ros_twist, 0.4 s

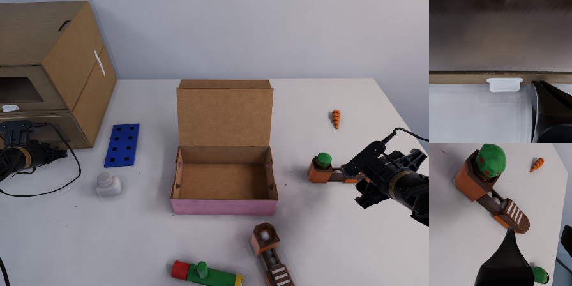R 325 -309 109, 71 -17 -68, 41 -69 60, 55. L 473 492 17, 73 2 -68, 3 -100 1, 0. Camera 10 31 575, 65 1 -76, -1 -100 -1

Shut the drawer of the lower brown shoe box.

right_twist: {linear: {x: -0.007, y: -0.058, z: -0.021}, angular: {x: -0.57, y: 0.33, z: 0.19}}
right_gripper: {position: 0.056}
left_twist: {linear: {x: 0.000, y: 0.000, z: 0.000}, angular: {x: 0.00, y: 0.00, z: 0.00}}
left_gripper: {position: 0.000}
